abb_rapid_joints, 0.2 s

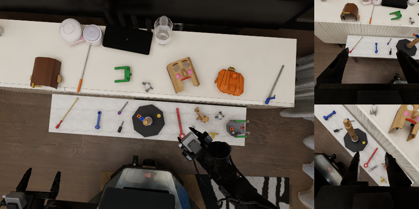R joints 35 77 -37 -17 -3 -22, 319 -138 179, 51 53 -68, 73 -68 2, 46. L joints -3 5 1 -8 4 -3, 158 334 202, 89 2 -45, 4 -100 5, 97. Camera 384 -34 870, 5 1 -100, 8 -100 -1
T_ROB_R: MoveAbsJ [35.0,77.5,-36.6,-17.2,-3.4,-21.7], vmax, fine, tool0;
T_ROB_R: g_MoveTo 46.3;
T_ROB_L: MoveAbsJ [-2.6,5.5,1.1,-8.2,3.9,-3.4], vmax, fine, tool0;
T_ROB_L: g_MoveTo 97.2;

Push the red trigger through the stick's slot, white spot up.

T_ROB_R: MoveAbsJ [37.4,83.6,-39.0,-18.8,-3.7,-22.5], vmax, fine, tool0;
T_ROB_R: g_MoveTo 45.8;
T_ROB_L: MoveAbsJ [-1.8,5.8,0.6,-8.0,3.0,-3.4], vmax, fine, tool0;
